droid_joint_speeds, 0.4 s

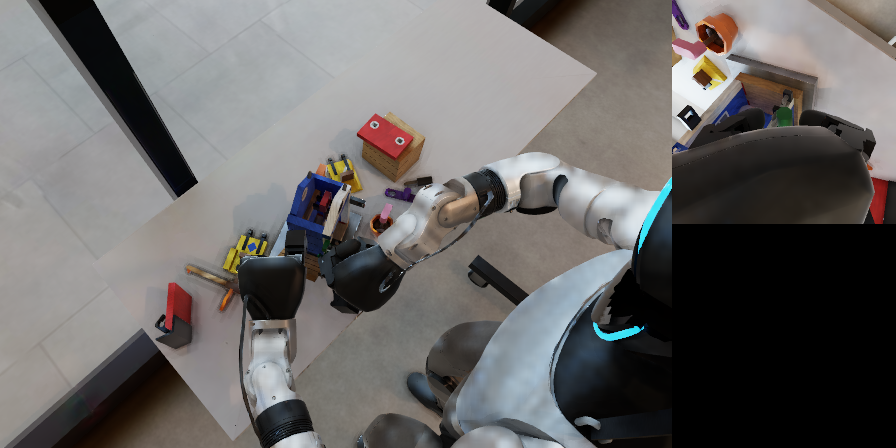R joints -49 -29 59 -8 -89 -35 16, 271 23 80, 60 -19 -78, -29 85 -43, 31, tips -21 67 130, -22 105 124, -51 43 53. L joints -32 44 -46 20 40 -21 37, 326 74 104, 27 -56 -78, 37 -69 62, 23, tips 20 65 126, 15 90 123, 47 33 51. Camera 134 191 719, 28 -30 -91, -73 -68 0

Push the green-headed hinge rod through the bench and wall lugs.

[0.00, 0.00, 0.00, 0.00, 0.00, 0.00, 0.00, 0.62, 0.000, 0.000, 0.000, 0.000, 0.000, 0.000, 0.000, 0.000, 0.000, 0.24, -0.13, 0.08, -0.47, 0.01, 0.94, -0.35, 0.68, 0.000, -0.003, 0.001, 0.000, 0.000, 0.000, 0.000, 0.000, 0.000]
